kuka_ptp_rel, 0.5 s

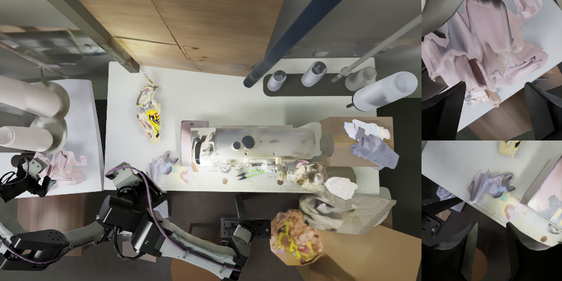R joints 64 100 117 -71 18 25, 209 65 293, 51 35 -78, 55 -83 -1, 38. L joints 57 98 84 -72 29 95, 221 521 145, 44 -22 -87, -60 -79 -10, 76. Camera 299 -195 1068, 7 7 -100, 1 -100 -7

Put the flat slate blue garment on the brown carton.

R: PTP_REL {A1 1.47, A2 7.63, A3 -0.95, A4 0.32, A5 0.95, A6 11.19}
R: GRIP(52.8)
L: PTP_REL {A1 4.56, A2 -1.50, A3 7.37, A4 -8.70, A5 5.66, A6 -1.01}
L: GRIP(76.4)
